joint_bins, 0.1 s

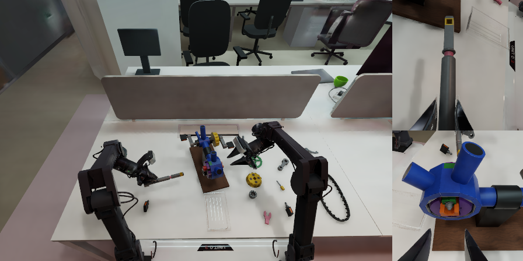R joints 12 117 103 -80 -58 -98, 353 -90 170, -21 83 -52, 97 26 1, 35. L joints 16 103 76 -83 47 90, 283 245 125, -6 -76 -65, -88 -26 39, 17. Camera -120 72 890, 67 0 -74, -1 -100 0

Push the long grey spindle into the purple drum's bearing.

128 128 128 128 128 128 104 120 127 127 133 130 119 0
